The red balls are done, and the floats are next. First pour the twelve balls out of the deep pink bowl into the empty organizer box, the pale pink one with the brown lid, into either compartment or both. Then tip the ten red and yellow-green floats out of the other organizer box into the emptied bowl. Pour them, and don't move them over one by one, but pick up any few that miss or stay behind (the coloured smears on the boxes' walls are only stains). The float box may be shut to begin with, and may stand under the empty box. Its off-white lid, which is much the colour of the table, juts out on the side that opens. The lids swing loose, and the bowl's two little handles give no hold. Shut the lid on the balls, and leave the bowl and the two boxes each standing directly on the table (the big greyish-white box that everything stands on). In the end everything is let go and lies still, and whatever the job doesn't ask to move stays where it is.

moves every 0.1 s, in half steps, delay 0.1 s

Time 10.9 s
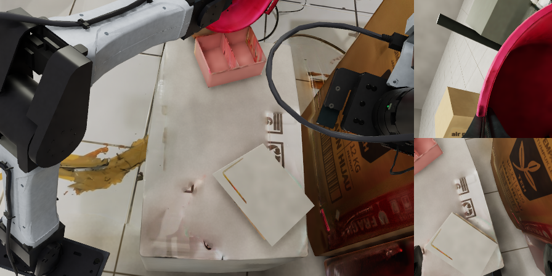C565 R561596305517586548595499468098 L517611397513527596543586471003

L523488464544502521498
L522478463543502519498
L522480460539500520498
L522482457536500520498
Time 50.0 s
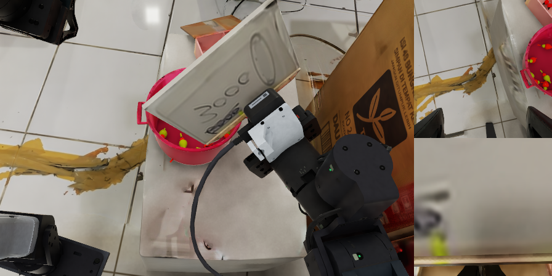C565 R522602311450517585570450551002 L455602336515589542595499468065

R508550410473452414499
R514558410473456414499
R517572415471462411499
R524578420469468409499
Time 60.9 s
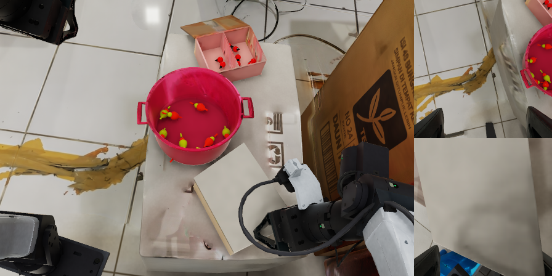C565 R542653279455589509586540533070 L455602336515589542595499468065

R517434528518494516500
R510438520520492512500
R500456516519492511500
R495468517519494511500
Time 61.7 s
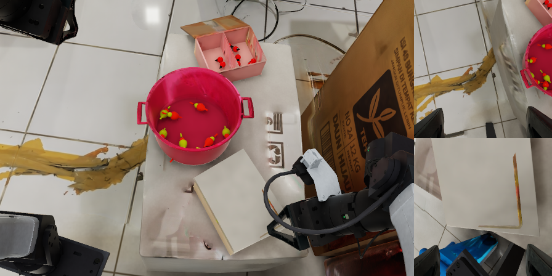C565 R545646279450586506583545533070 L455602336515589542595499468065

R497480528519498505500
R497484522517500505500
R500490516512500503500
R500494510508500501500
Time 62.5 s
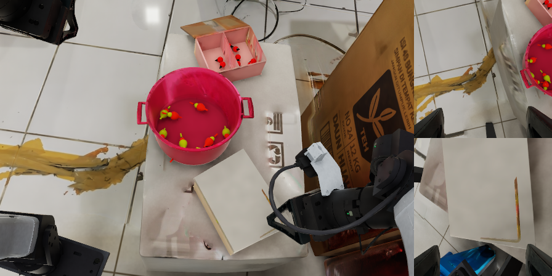C565 R545643283447584514581545538070 L455602336515589542595499468065

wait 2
R507488499499502498500 L509512511501496492500
R513476500499504496500 L517524522502490483500
R526444513503518488500 L539552546504480463500
R532420521504530482500 L556566568506472447500
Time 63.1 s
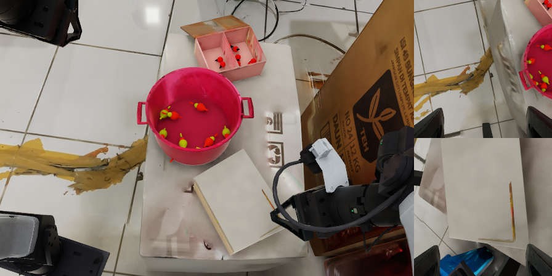C565 R546640285448584517582543538070 L456606338518590541595495471065

R537396534505550471500 L571574587510468431500
R542386543506566465500 L580568602512466425500
R544388549503578462500 L585562611511468420500
R548390554503586462500 L588560619507468418500
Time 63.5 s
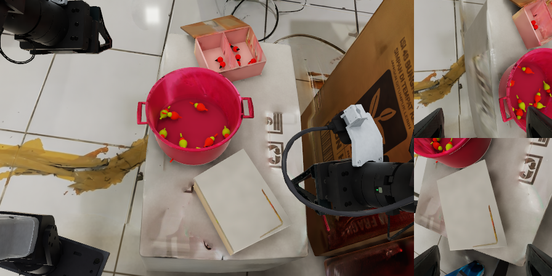C565 R551620293466586537593527525070 L466623346535584541594467487065

R556396558503590462500 L588564622501474418500
R563402560505592461500 L588564619498476417500
R560430550502582468500 L590560615494482418500
R557452537501570472500 L591556609493488419500
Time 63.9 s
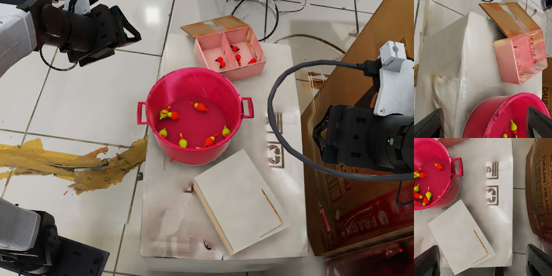C565 R554601301492587549599511497070 L475638360554572543579439504065

R548482516497550480500 L591552606488494420500
R536496507496534485500 L590554602485498423500
R525506503497522490500 L587550597482504428500
R517506505498514491500 L585538598484508431500
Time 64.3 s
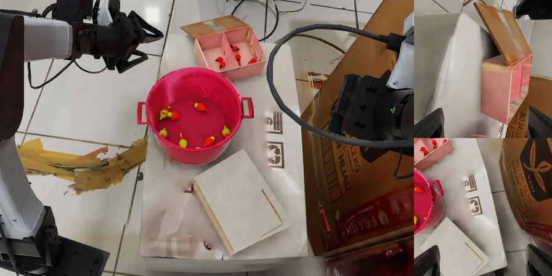C565 R559595304511586549596503473070 L489658376575554539548416523065

R513504507499512493500 L570512582491508443500
R512504509499510493500 L557498559493510455500
R500500500500500500500 L500500500500500500500
R500500500500500500500 L500500500500500500500
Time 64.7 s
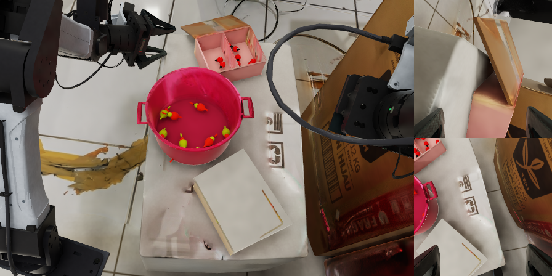C565 R560595304515587548595501469070 L496664387585539535529409529065

L491502482498498507500
L497502492
L496502495
L496502495
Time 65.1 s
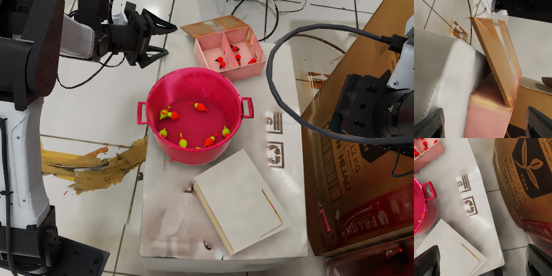C565 R561595304515587548595500469070 L496664386585539535529409529065

L499498496500500503500
L503494498500502500500
L514488502501506494500
L525482509501510489500
L542482515503512485500
L559486520505512483500
L566496516503510488500
L566498516503508490500
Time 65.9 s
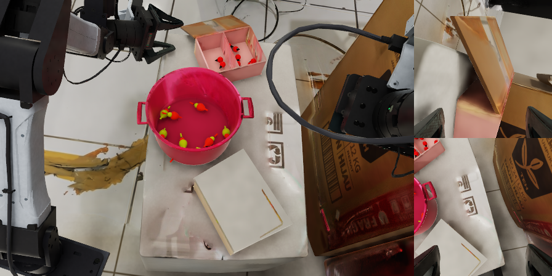C565 R561595304515587548595500469070 L501662388588535532526408528065

L557492521504504492500
L548490526503502495500
L536494523
L529498521
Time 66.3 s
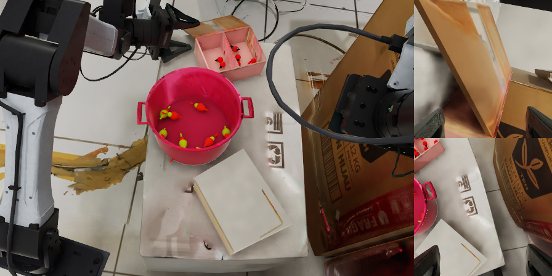C565 R561595304515587548595500469070 L509662389590533529525407527065

L518502516
L512504516
L505496516509500495487
L501488517515504493487
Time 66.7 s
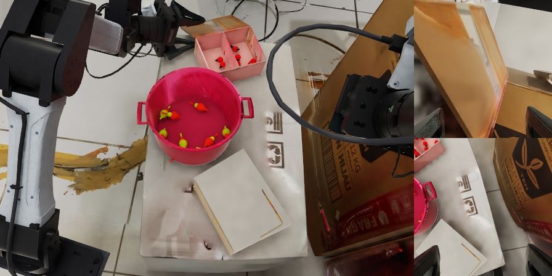C565 R561595304515587548595500469070 L512661391590532529524407527062

L497480515534510486477
L494472512551518480484
L495466504569524481490
L490460497583526486500
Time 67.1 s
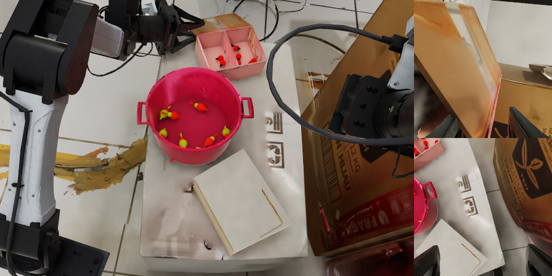C565 R561595304515586548595500469070 L513659392593524529520403515037

L494454489593526495500
L498452484598526505500
L500458477600524510500
L502462473600522513500
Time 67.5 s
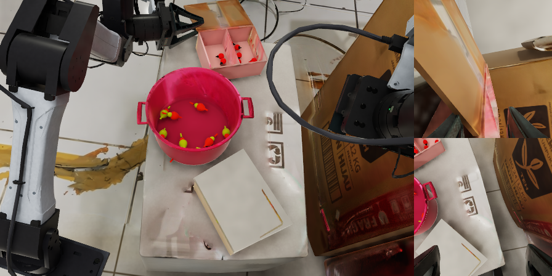C565 R561595304515586548595500469070 L513656391596513525518403482036

L501460472602522514500
L502448473605520514500
L503438478610520513500
L502432480611520512500
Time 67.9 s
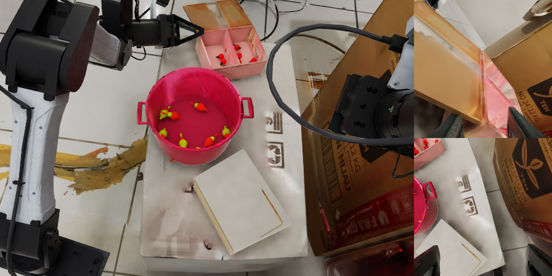C565 R561595304515586548595500469070 L513657386597512521522419445036

L505436483611520512500
L505444483607520513500
L508454478604518512500
L510462474604518512500
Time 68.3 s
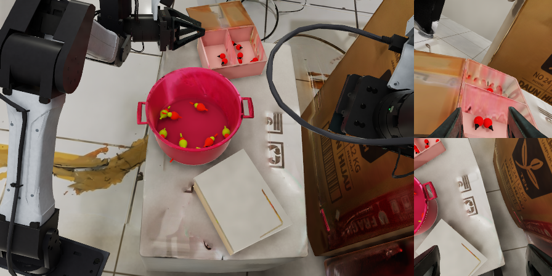C565 R561595304515586548595500469070 L513652384598510517520460410036

L511472469601518515505
L512480467599518516505
L516482465596520519505
L517486464594522523500
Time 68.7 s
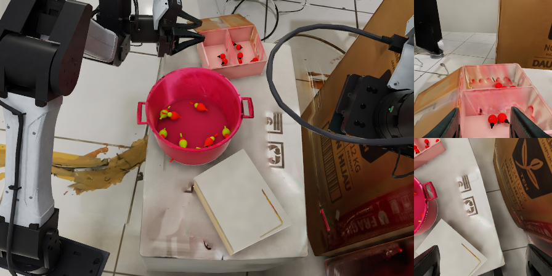C565 R561595304515586548595500469070 L513652381598511515515504401040

L516492465591522525500
L515498468589522526500
L512506470588524528500
L511510471583524528500
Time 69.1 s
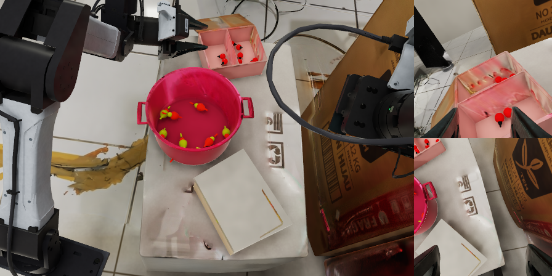C565 R561595304515586548595500469070 L515653377598518510501545411041

L495502478573522524500
L483486485563518519500
L457468493546512513500
L438458495531508506500
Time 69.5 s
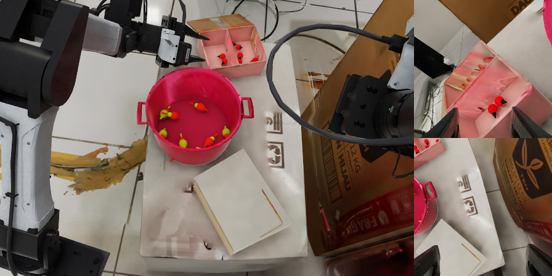C565 R561595304515586548595500469070 L514657373596527507485569429041

L428440498520504502517
L429426497512504499517
L453404491508508497520
L467388488503508495512
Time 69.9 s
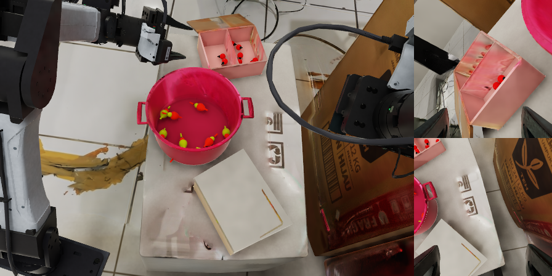C565 R561595304515586548595500469070 L504652374595531510482575436060

L479398483502508493507
L484416482499506493500
L488446484497506492500
L491466489495506494500
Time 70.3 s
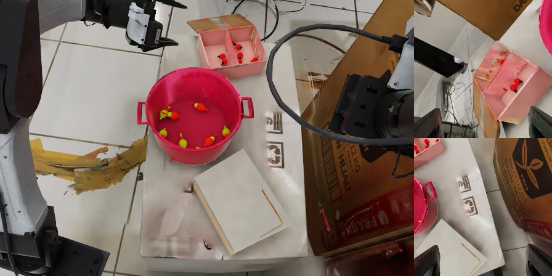C565 R561595304515586548595500469070 L501640374595531509481577439069

L495472491498504494500
L496472495499504493500
L496474495499504493500
L498474497502504493500
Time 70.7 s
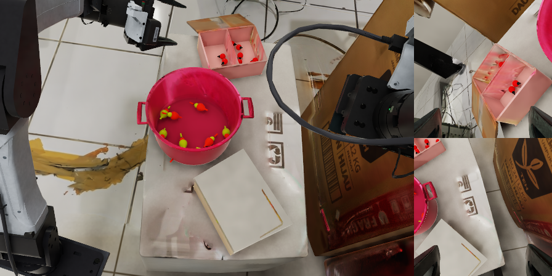C565 R561595304515586548595500469070 L500639373595531508480575437069

L496476498502502493500
L499482498
L499486498
L502490499
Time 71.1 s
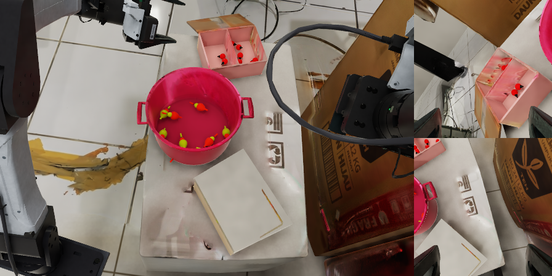C565 R561595304515586548595500469070 L500637372596528507482576438069

L500496500
hold
hold
hold
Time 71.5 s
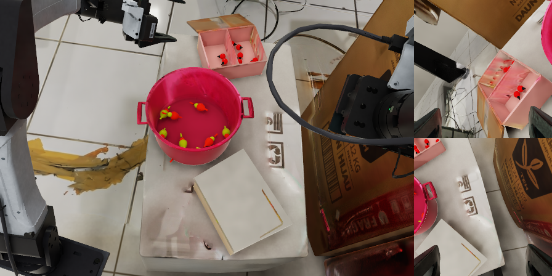C565 R561595304515586548595500469070 L500635372596528506482576438069

R494512515500496500500 L493496495494492502500
R488522530502494499500 L487492490490484503500
R474550564503486500492 L467478475475464504500
R459574593504480499492 L452468469463446508500
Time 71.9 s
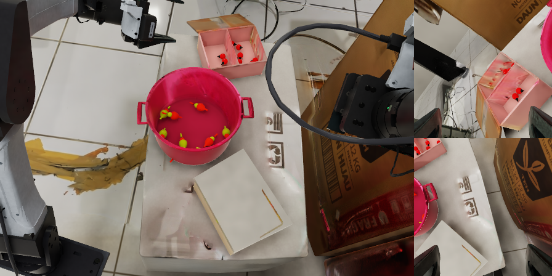C565 R560596305515586549595501470070 L499634371596527508484575436069

R450592621504474499491 L438458467452428510500
R445594637509472498495 L434452471447418511500
R444590643513472500494 L427458471440410511500
R443586644516472500500 L422470469433406512500
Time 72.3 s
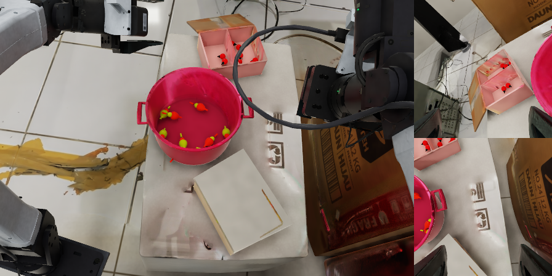C565 R553611321509587549598500482058 L491623361589534531505560420069

R442586643516470500493 L416482467425404511500
R440588641516470500495 L411494458420402512500
R438592638514470499493 L407496456417400512500
R437592636514470499500 L406486452421400513500
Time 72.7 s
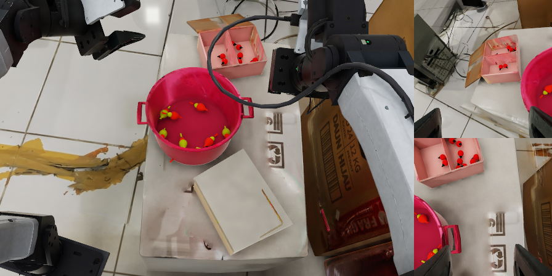C565 R545625341502585552600500496050 L480613353569550553539535415069

R435588638516468500494 L405482445423402512500
R436578642518468501500 L406486436421402513500
R436568639520468502495 L410492431423406515500
R436568632517470502500 L410494428423408515500
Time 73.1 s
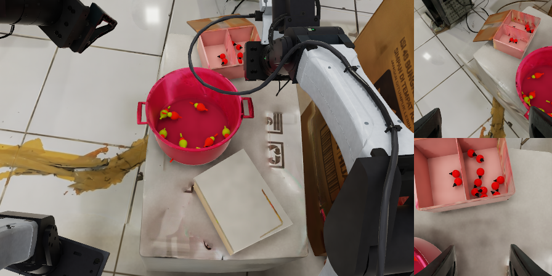C565 R539641357496585553600499508044 L469604347545567560571514431069

R445556605514474502500 L423510441431424516500
R452546578511478501500 L435522449441438516500
R466528544508484501500 L456532463458460515500
R475512527506490501500 L470528478473476514500
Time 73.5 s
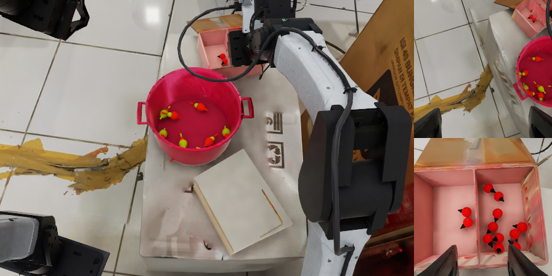C565 R532651374489581557598499521041 L459598338521585549593499462069

R481508515504494502500 L481524492484488512500
R481510512 L488516504490494510500
R483514508 L490512510495498509500
R483516508 L493510513496500511500
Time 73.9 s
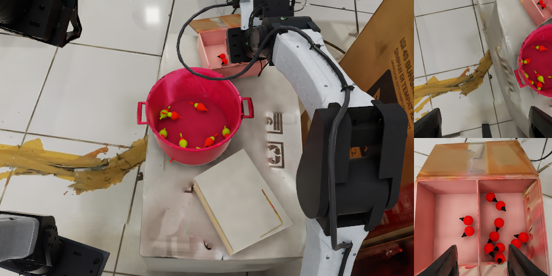C565 R531651376488580559597498522041 L457599334517588544595497469069

R485514507 L494510512497500510500
R491510505 L496504508499500506500
R497504502 L497500502
hold
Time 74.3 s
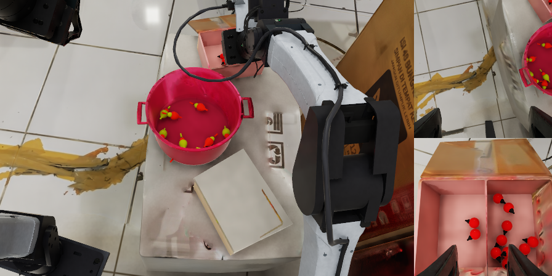C565 R529653376487580558597499524041 L456601335514590541595500469069

R502496503
hold
hold
hold
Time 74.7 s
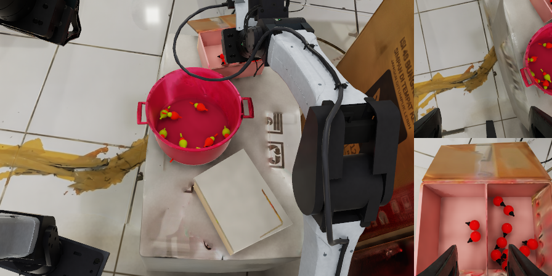C565 R529652377486579559597499524041 L456601336513590542595500470069

R503504498
R503504498
R503502498
R502502499
R502502499
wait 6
R499508506
R498516514
R494530531
R492538542
R491540543
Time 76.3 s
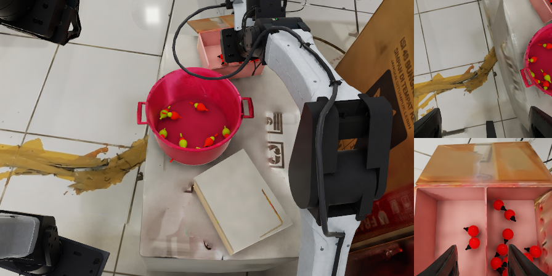C565 R528656380486580559597499524041 L456601336513590542595500470069

R490540536
R493526526
R492514519
R493500513
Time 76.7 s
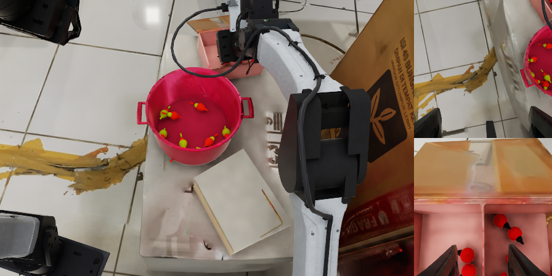C565 R527664385487581557597499524041 L456601336513590542595500470069

R493492511
R493490508503502500460
R495494507503502500460
R494496505503502500483
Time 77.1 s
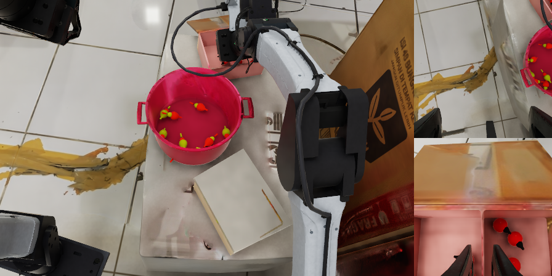C565 R527664386487580558597499524010 L456601336513590542595500470069

R494498502
R495498504
R495498504
R495498504
R495498504
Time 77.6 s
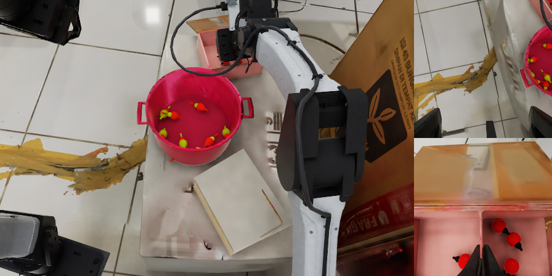C565 R527663386487580558597498524002 L456601336513590542595500470069

R495498504
R497498502
R497498502
R497498502
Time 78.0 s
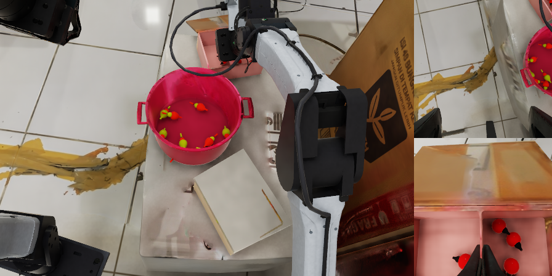C565 R527663386487580559597498523002 L456601336513590542595500470069

hold
R497488500
R496478498
R492448499503502500499
R490418500506504501499
R472406504508518501499
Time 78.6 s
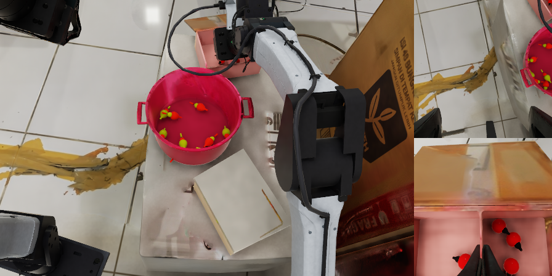C565 R525662386487580559597499523002 L456601336513590542595500470069

R458404505510534500499
R439434497504546499499
R426468490499554498499
R450508486492548496499
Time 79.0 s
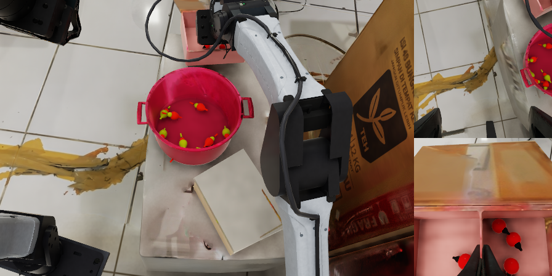C565 R514651388492576564599501512002 L456601336513590542595500470069

R485546478485542494499
R525546477483532491499
R546520487488524491499
R547488499497518492499
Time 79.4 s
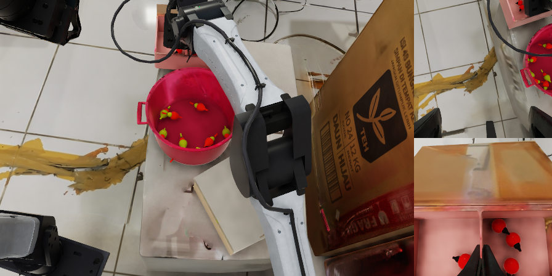C565 R503658385500580560600501498002 L456601336513590542595500470069

R541472503503514495499
R537474504503510495499
R535478503502508493499
R532480502502506493499
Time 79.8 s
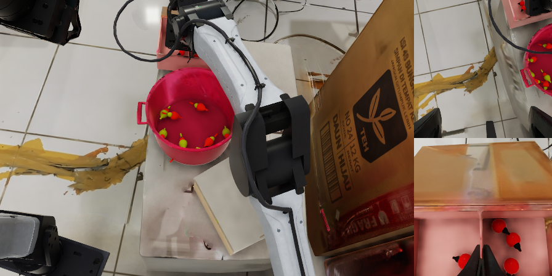C565 R505658385503581559600500494002 L456601336513590542595500470069

R521480501502504496499
R507478499
R499478498
R494478499
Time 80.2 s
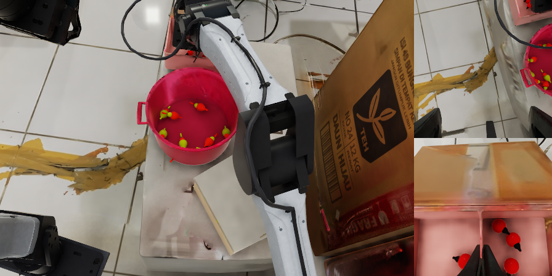C565 R509658386507581558600498491002 L456601336513590542595500470069

R496478501
R496478501
R497482502
R498492501
